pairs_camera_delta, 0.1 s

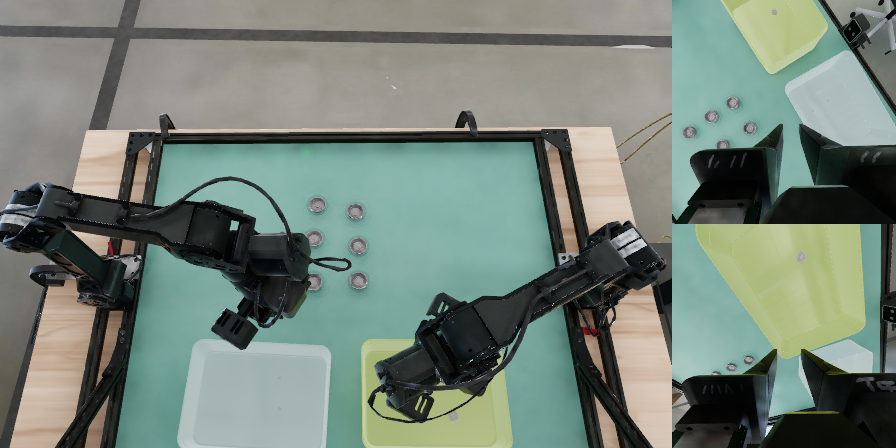R 127 218 841, -15 32 94, -47 81 -35, 28. L -90 138 847, 31 56 77, -52 78 -35, 18. Camera 1017, -1 -41 -91

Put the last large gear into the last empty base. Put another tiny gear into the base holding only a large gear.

R: position x=+43 y=+78 z=+45 rotation rx=-3.3 ry=+6.7 rz=-0.2 grip=+1 | L: position x=+0 y=+0 z=+0 grip=+1
